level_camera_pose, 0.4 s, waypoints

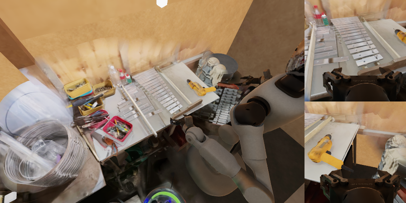R 752 914 872, -54 61 58, 73 0 68, 102. L 179 923 523, -19 60 78, 97 -2 25, 102. Camera 1079, -1 81 58, 100 1 0
R688729468446561558573500568102 L545731381481560578597498525102

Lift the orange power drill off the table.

R649736470467584543581502558102
